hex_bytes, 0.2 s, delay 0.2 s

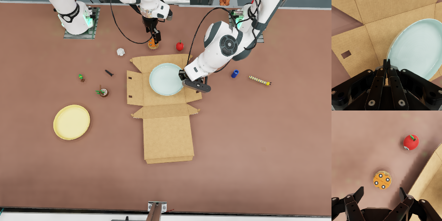R -75 839 703, 0 100 0, 51 0 -86, 89. L 95 836 429, -32 94 9, -93 -34 17, 4. Camera 927, 0 95 32, 100 0 0

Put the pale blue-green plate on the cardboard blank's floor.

8008008008008008000008027E386A800800800FFF
